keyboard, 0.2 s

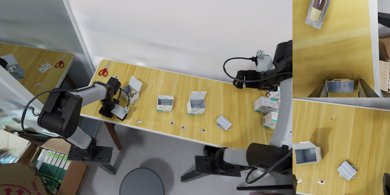R 426 552 396, 2 89 46, 100 2 -8, 98. L -171 846 390, -1 100 0, -41 0 -91, 35. Camera 862, 2 86 51, 100 -2 0

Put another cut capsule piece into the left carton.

L> x5
